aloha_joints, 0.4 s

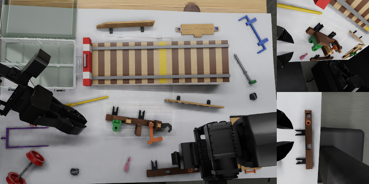R joints -70 -68 100 -136 22 -23 78, 159 -180 61, -26 1 -97, -5 100 3, 25. L joints -40 57 -62 -106 60 52 -59, 251 89 58, -45 -79 -42, -62 -7 78, 17. Camera 295 -1 699, 7 -10 -99, -1 -100 9
[-0.703, 0.997, -1.079, -1.857, 1.044, 0.912, -1.030, 0.18, -1.223, -1.185, 1.740, -2.379, 0.376, -0.405, 1.367, 0.26]

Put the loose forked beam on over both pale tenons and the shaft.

[-0.703, 0.997, -1.079, -1.857, 1.044, 0.912, -1.030, 0.18, -1.203, -1.185, 1.761, -2.402, 0.428, -0.369, 1.385, 0.27]
